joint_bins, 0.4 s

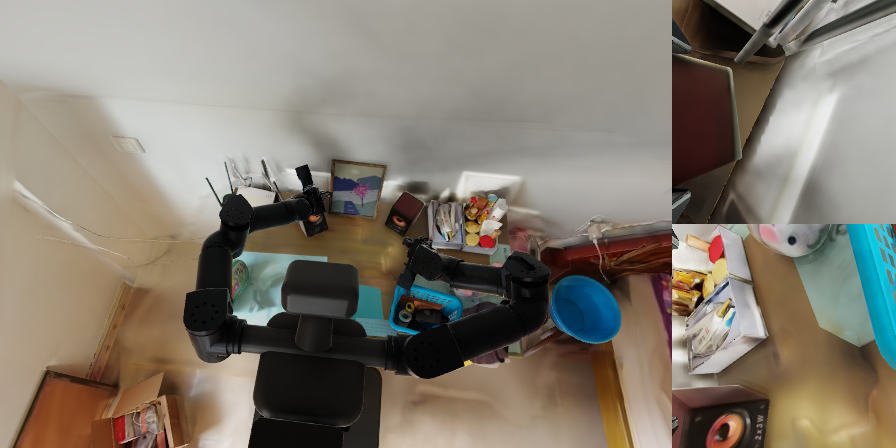R joints -98 -65 137 -124 54 17 64, 430 -329 217, 50 -31 -81, 43 90 -8, 106. L joints -72 16 -106 -60 136 -5 59, 623 123 150, 52 25 -82, 45 -89 1, 94. Camera -147 -42 1446, 46 3 -89, 10 -99 2

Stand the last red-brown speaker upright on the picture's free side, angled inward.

128 128 128 128 128 128 128 255 128 128 128 127 128 126 128 254
